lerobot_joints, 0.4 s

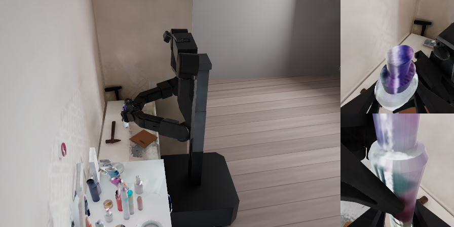R joints -3 2 19 -81 4 39 2, 490 61 159, 52 83 -21, 85 -53 0, 33. L joints 6 -26 -28 97 26 -29 -23, 489 57 210, 49 -78 -38, -84 -54 0, 44. Torso joints 0. Base. Camera 344 1659 1292, -7 -82 -56, -100 9 0
{"right_j1.pos": -2.5, "right_j2.pos": 1.5, "right_j3.pos": 18.8, "right_j4.pos": -80.9, "right_j5.pos": 3.9, "right_j6.pos": 39.3, "right_j7.pos": 2.4, "right_grip.pos": 33, "left_j1.pos": 5.8, "left_j2.pos": -26.2, "left_j3.pos": -27.8, "left_j4.pos": 97.4, "left_j5.pos": 25.9, "left_j6.pos": -29.5, "left_j7.pos": -22.6, "left_grip.pos": 44, "t1.pos": 0.0, "forward.pos": 0.0, "left.pos": 0.0, "turn_left.pos": 0.0}

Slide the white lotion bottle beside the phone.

{"right_j1.pos": -2.4, "right_j2.pos": 1.4, "right_j3.pos": 18.8, "right_j4.pos": -80.9, "right_j5.pos": 3.8, "right_j6.pos": 38.9, "right_j7.pos": 2.4, "right_grip.pos": 10, "left_j1.pos": 5.8, "left_j2.pos": -26.2, "left_j3.pos": -27.8, "left_j4.pos": 97.4, "left_j5.pos": 25.9, "left_j6.pos": -29.5, "left_j7.pos": -22.6, "left_grip.pos": 72, "t1.pos": 0.0, "forward.pos": -0.3, "left.pos": 0.0, "turn_left.pos": 0.0}
